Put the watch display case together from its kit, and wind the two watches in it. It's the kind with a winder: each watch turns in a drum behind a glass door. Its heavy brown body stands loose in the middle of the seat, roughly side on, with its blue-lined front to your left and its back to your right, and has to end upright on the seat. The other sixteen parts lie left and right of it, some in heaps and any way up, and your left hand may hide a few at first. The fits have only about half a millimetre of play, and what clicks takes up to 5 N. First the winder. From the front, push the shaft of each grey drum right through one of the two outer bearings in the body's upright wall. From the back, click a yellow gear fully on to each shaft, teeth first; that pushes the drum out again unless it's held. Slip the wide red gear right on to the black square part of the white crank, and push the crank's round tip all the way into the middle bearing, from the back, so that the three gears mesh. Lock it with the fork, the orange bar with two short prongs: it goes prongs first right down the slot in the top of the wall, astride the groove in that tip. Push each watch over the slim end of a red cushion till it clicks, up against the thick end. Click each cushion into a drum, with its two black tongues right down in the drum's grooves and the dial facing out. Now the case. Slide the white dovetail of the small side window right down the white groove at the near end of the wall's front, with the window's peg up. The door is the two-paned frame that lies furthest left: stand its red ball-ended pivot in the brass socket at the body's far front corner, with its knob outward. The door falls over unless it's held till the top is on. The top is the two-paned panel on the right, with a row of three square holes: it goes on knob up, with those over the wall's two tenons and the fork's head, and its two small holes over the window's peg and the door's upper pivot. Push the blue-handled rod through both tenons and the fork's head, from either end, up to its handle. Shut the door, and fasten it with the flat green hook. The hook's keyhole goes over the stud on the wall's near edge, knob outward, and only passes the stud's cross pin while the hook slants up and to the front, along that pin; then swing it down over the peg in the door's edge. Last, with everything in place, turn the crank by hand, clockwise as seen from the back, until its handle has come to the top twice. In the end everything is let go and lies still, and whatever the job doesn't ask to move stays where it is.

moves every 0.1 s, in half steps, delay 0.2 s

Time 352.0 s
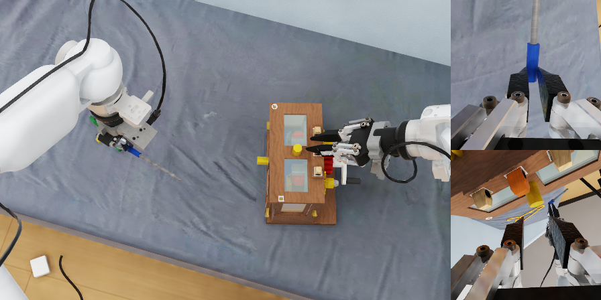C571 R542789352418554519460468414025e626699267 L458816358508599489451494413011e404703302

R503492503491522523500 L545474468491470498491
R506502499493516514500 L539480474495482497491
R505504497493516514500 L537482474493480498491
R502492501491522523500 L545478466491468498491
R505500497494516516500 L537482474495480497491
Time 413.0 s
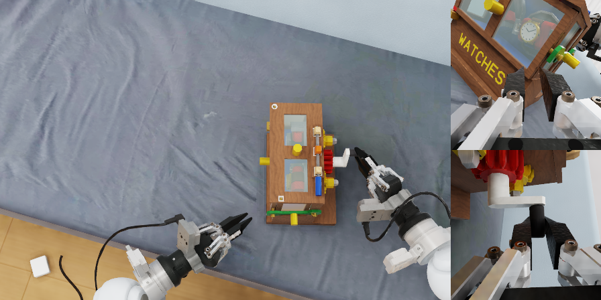C571 R567807356452523585500403526013e632717247 L516820326582501557550450429015e427756227

hold
R500502498500500500516
R500502498500500500516
R500502498500500500513
hold
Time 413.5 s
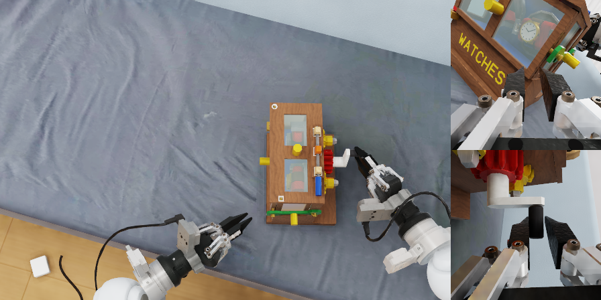C571 R567807356452523585501404526021e632717247 L516820326582501557550450429015e427756227

hold
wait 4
R511496485
R519490468
R529488453
R529484453
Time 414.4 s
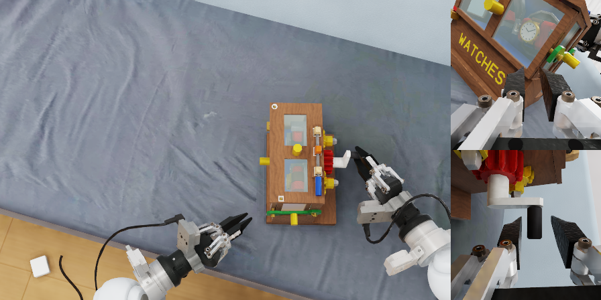C571 R567807354452523585501403526029e633717246 L516820326582501557550450429015e427756227

R521490470
R516490475
R516488473
R518490473
R515492480
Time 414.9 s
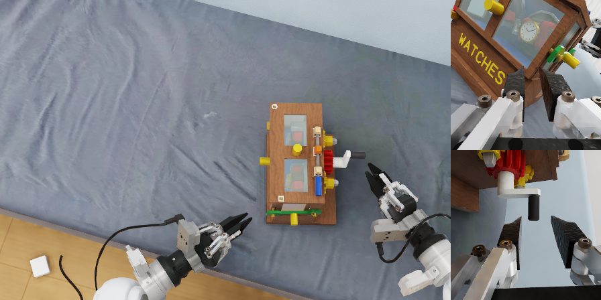C571 R573804344452523585501404526029e638713240 L516820326582501557550450429015e427756227

R509492487
R510492489
R510492489
R509494487
R507494488
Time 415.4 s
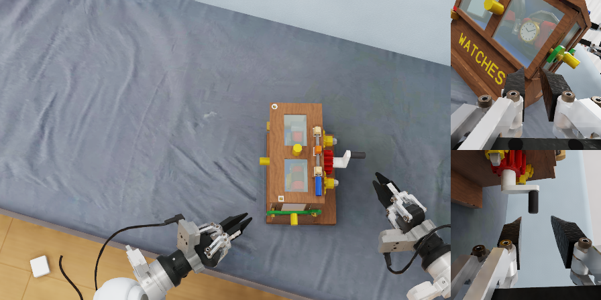C571 R575803341452523585500404526029e640711237 L516820326582501557550450429015e427756227

R507494488
R506494490
R503496495e505498486
R502496500
hold
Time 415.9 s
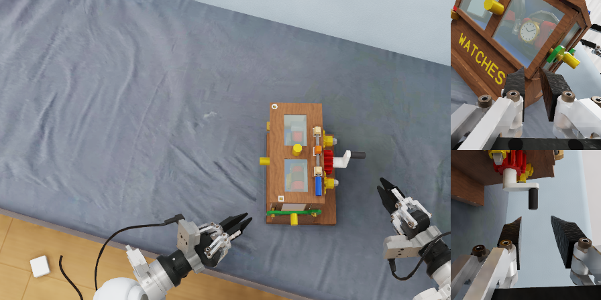C571 R577803338452523585500404526029e641710235 L516820326582501557550450429015e427756227

hold
hold
hold
hold
hold
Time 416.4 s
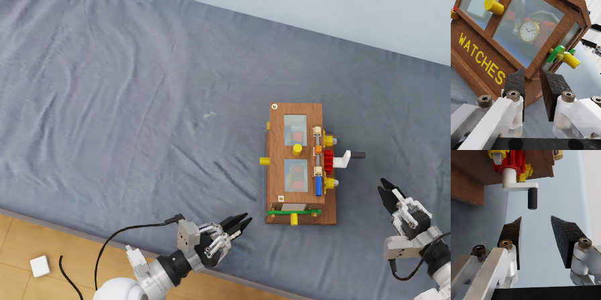C571 R577802338452523585500404526029e641710234 L516820326582501557550450429015e427756227

hold
hold
hold
hold
hold
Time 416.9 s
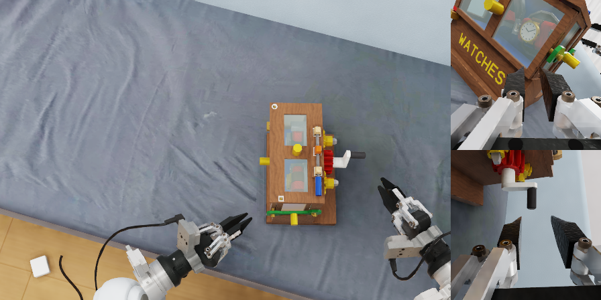C571 R577802338452523585501403526029e641710233 L516820326582501557550450429015e427756227

hold
hold
hold
hold
hold
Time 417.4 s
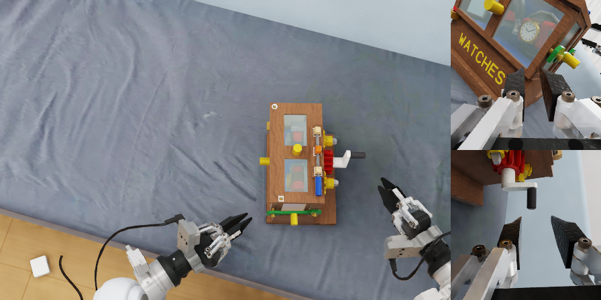C571 R577802338452523585501403526029e641710233 L516820326582501557550450429015e427756227

done
